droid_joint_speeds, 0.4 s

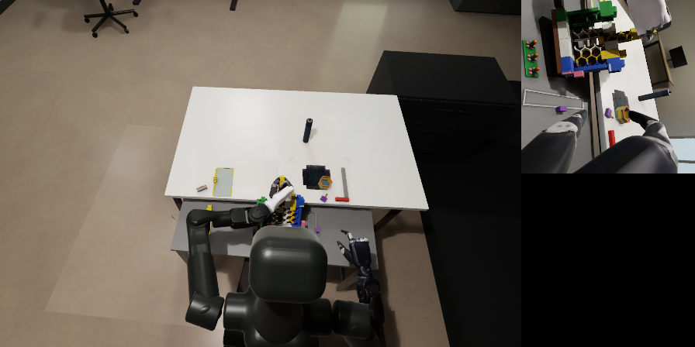R joints 19 -28 -10 -40 -39 -1 1, 315 -258 176, 73 55 -41, 56 -12 82, 47, tips -10 79 175, -10 141 187, -17 88 124, -37 96 123, -56 103 119. L joints -69 27 -81 -2 117 3 -29, 555 -13 207, 99 12 2, 12 -99 -10, 19, tips -10 99 164, -12 146 168, 6 108 114, 22 106 114, 43 109 112. Camera -90 49 1281, 53 3 -85, 6 -100 1

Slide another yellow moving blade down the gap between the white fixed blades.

[0.00, 0.00, 0.00, 0.00, 0.00, 0.00, 0.00, 0.51, 0.000, 0.000, 0.000, 0.000, 0.000, 0.000, 0.000, 0.000, 0.000, 0.000, 0.000, 0.000, 0.000, 0.000, 0.000, 0.05, -0.01, -0.02, -0.02, 0.03, 0.01, -0.02, 1.00, 0.000, 0.000, 0.000, 0.000, 0.000, 0.000, 0.000, 0.000, 0.000, 0.000, 0.000, 0.000, 0.000, 0.000, 0.000]
